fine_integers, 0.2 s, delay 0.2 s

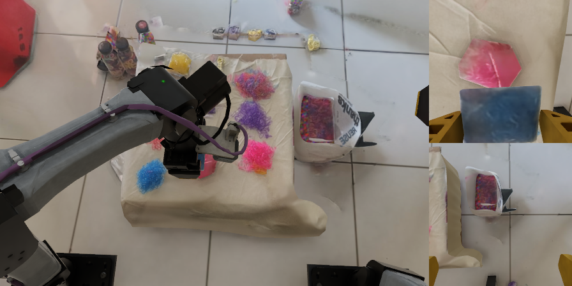R 278 -359 292, 45 -1 -89, -2 -100 0, 93. L 243 48 90, -7 -11 -99, -100 2 7, 55. Camera 70 -11 716, 31 2 -95, 4 -100 -1
27847,-35924,29232,30486,-294,7336,9300,24339,4755,8978,21099,-21539,362,5454

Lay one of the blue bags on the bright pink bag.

27841,-35919,29245,30486,-293,7340,9300,23802,4601,8539,21145,-21343,154,5116
